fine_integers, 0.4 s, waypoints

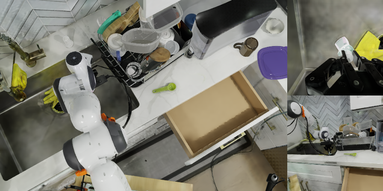R 578 316 132, 1 -1 -100, -63 77 -1, 23. Camera 151 -42 1692, 25 4 -97, 15 -99 0
57789,31617,13158,-10567,29507,-165,2291

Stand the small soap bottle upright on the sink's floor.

57913,31829,12689,-10483,29690,-26,0
